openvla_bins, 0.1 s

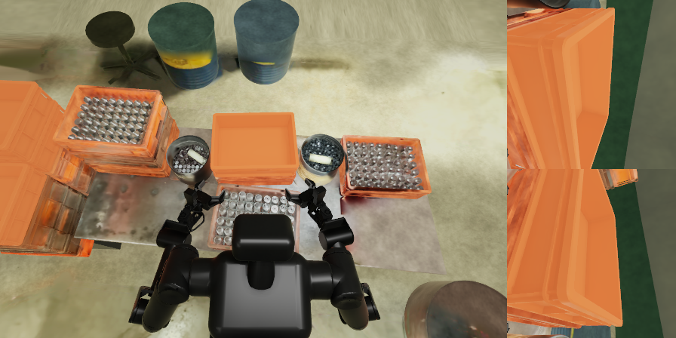R 185 63 1191, -52 -67 53, 86 -39 34, 107. L -170 71 1186, 52 -68 52, 85 39 -34, 107. Camera 1315, 0 -40 -92

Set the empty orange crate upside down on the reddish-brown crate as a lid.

128 127 131 128 125 125 255 129 126 130 128 131 130 255
